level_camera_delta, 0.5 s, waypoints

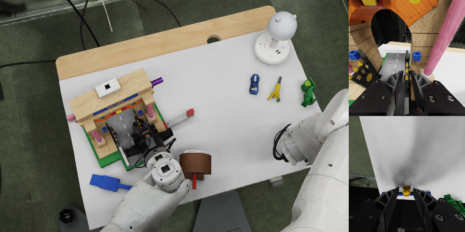R 438 1187 311, 43 88 22, -45 0 89, 32. L -108 1143 358, -38 49 78, 90 -1 44, 17. Camera 1230, 0 95 32, 100 0 0

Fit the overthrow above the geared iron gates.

R501505501499501500468 L500500500500500500501
